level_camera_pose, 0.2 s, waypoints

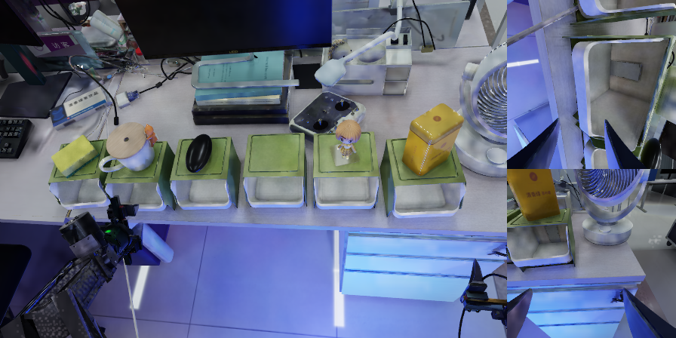R 330 730 200, 11 25 96, 99 4 -13, 88. L -418 774 379, 6 63 78, 8 -78 62, 47. Camera 852, -14 84 52, 99 17 0
R583682300511525596599504487088 L395694345506563578508422562047

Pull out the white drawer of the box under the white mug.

L394694346507563578505422562046
